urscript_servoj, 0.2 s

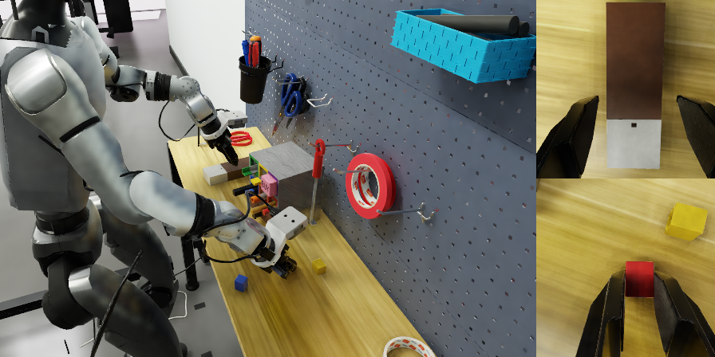R joints -43 -26 38 48 36 19 11, 344 -142 18, 57 28 -77, 44 -90 0, 18. L joints -27 44 -16 15 -79 50 38, 290 232 56, 40 10 -91, 26 -97 0, 61. Camera 162 -711 605, 20 81 -55, 97 -24 0
servoj([-0.7424, -0.4501, 0.6679, 0.8341, 0.6215, 0.3272, 0.1901]) # right
rq_move(198) # right
servoj([-0.4772, 0.7703, -0.2869, 0.2537, -1.3733, 0.8755, 0.6686]) # left
rq_move(66) # left

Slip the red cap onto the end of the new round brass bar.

servoj([-0.6515, -0.5501, 0.6280, 0.4147, 0.7203, 0.5747, 0.0016]) # right
rq_move(242) # right
rq_move(67) # left
